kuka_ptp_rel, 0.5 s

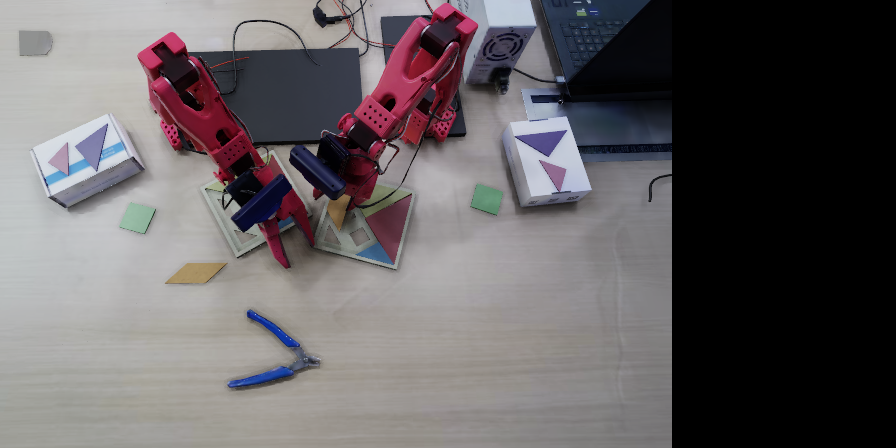R joints -43 13 52 -27 -91, 202 -15 15, 59 53 -61, -65 76 3, 43. L joints 47 -6 41 43 -62, 132 44 18, 15 -15 -98, 36 93 -8, 47. Camera 388 24 622, -34 2 -94, 4 100 1

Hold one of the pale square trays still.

R: PTP_REL {A1 -0.05, A2 0.32, A3 0.46, A4 -2.15, A5 -0.33}
R: GRIP(42.2)
L: PTP_REL {A1 -1.77, A2 -3.67, A3 -0.66, A4 4.90, A5 -1.90}
L: GRIP(47.8)
